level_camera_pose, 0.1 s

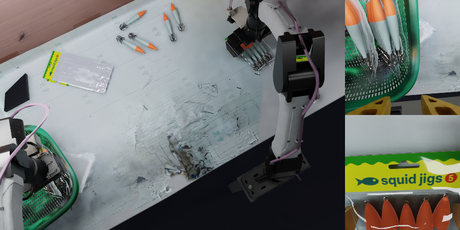R 243 1047 517, 0 100 0, 81 0 59, 94. L -298 890 81, 13 99 1, 83 -12 54, 29. Camera 1059, 0 97 26, 100 0 0
R561762379500600500581500559094 L425723270513599501583488554029

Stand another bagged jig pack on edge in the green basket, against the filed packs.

R561761379501600501581499559094 L425722270513599501583488554029
